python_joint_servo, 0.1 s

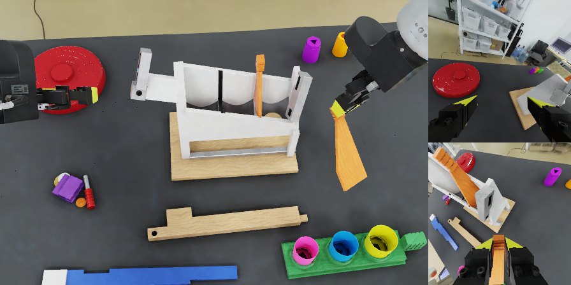R joints -25 -50 53 99 -65 18 24, 640 -181 174, 3 39 -92, 52 -79 -32, 17. L joints 17 -27 -4 114 13 84 26, 690 274 183, 55 -50 -67, -33 -86 38, 85. Camera 182 68 842, 52 -3 -85, -7 -100 0
right.servo_j([-0.440, -0.878, 0.918, 1.723, -1.127, 0.309, 0.414])
right.gripper.move(0.017)
left.servo_j([0.294, -0.477, -0.074, 1.990, 0.221, 1.470, 0.460])
left.gripper.move(0.085)

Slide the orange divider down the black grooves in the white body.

right.servo_j([-0.475, -0.906, 0.997, 1.777, -1.138, 0.427, 0.270])
right.gripper.move(0.001)
